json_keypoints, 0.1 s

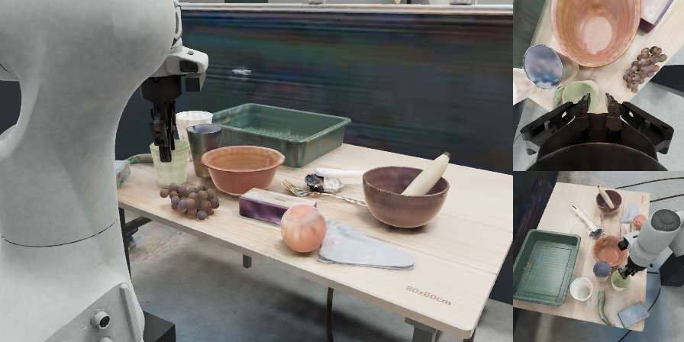R 397 204 90, 12 7 -99, -86 -48 -14, 32. Camera -266 -377 363, 81 47 -35, 50 -87 0
{"arm": {"points": [382.3, 196.1, 208.4, 419.1, 216.6, 93.1, 374.3, 191.5, 86.0]}}

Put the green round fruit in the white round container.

{"arm": {"points": [382.4, 196.1, 208.4, 405.3, 208.9, 90.9, 388.1, 199.2, 88.2]}}
